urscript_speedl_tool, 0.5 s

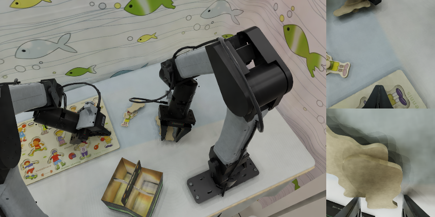R 22 687 331, -23 87 -43, 97 24 -2, 42. L -167 664 332, 78 63 0, -6 8 -100, 0. Camera 709, 0 85 53, 100 0 0

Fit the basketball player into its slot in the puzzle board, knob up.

speedl(in_tool([0.005, -0.001, -0.005, -0.02, 0.06, 0.00]), a=5) # right
rq_move(149) # right
speedl(in_tool([0.003, -0.002, -0.002, 0.00, 0.00, 0.02]), a=5) # left
rq_move(255) # left
